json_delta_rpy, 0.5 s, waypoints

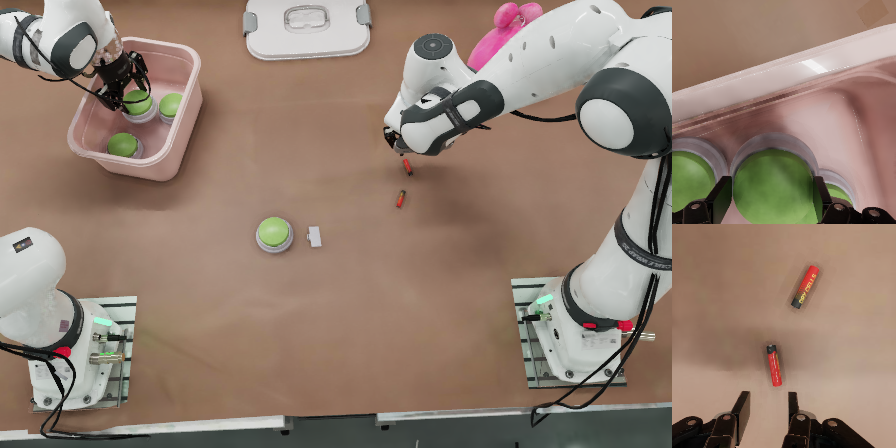R 390 -218 56, 0 0 -100, -6 100 0, 31. L 545 431 85, 0 -3 -100, 84 -54 1, 65. Camera -272 -23 1195, 39 -1 -92, -5 -100 -1

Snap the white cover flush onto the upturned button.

{"right": {"position": {"x": -1.0, "y": 1.0, "z": 2.0}, "rotation": {"roll": 0.1, "pitch": 0.1, "yaw": -0.1}}, "left": {"position": {"x": -2.5, "y": 10.3, "z": 0.9}, "rotation": {"roll": 1.5, "pitch": 0.2, "yaw": 3.0}, "grip": 0.31}}
